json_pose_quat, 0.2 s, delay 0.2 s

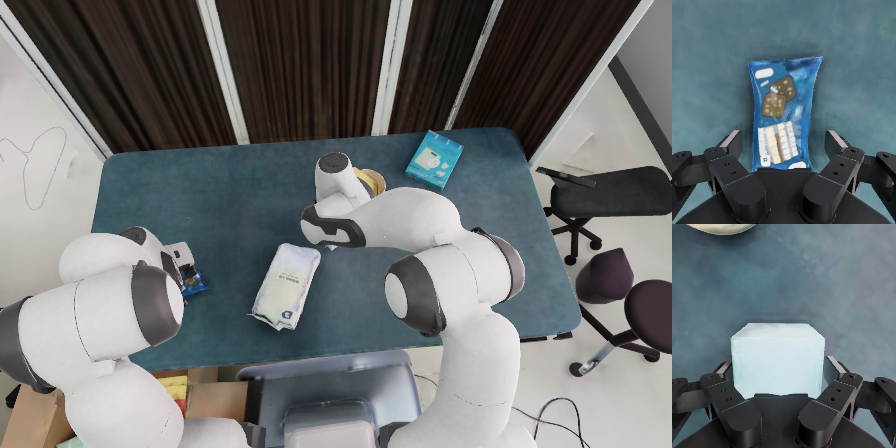R 579 -31 45, -2 -1 -100, -77 -64 2, 82. L 402 402 18, 0 0 -100, -87 -49 0, 80. Camera 9 -22 1179, 46 -1 -89, 0 -100 1
{"right": {"position": [0.579, -0.031, 0.045], "rotation": [0.011, 0.906, -0.424, -0.006], "gripper": 0.082}, "left": {"position": [0.402, 0.402, 0.018], "rotation": [0.000, -0.862, 0.506, 0.002], "gripper": 0.080}}

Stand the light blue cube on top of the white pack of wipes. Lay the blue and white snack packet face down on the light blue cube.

{"right": {"position": [0.582, -0.028, 0.043], "rotation": [0.001, 0.901, -0.434, 0.001], "gripper": 0.026}, "left": {"position": [0.403, 0.403, 0.016], "rotation": [0.000, -0.863, 0.506, 0.002], "gripper": 0.061}}
